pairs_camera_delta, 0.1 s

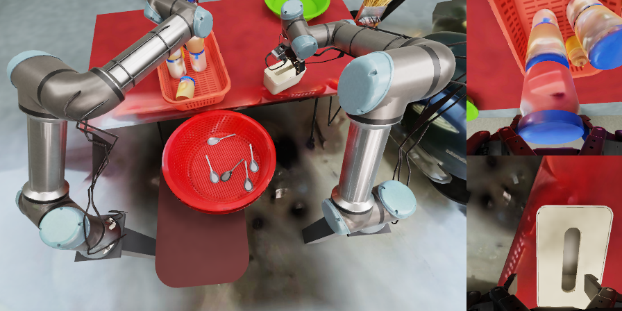R 269 -403 1085, 23 30 93, -53 -76 37, 88. L -187 -629 955, -4 -30 95, -100 6 -2, 77. Camera 928, -1 -44 -90

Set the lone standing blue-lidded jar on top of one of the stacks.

R: position x=+0 y=+0 z=+0 | L: position x=+1 y=-1 z=+4 rotation rx=+0.1 ry=-0.1 rz=+0.2 grip=-40
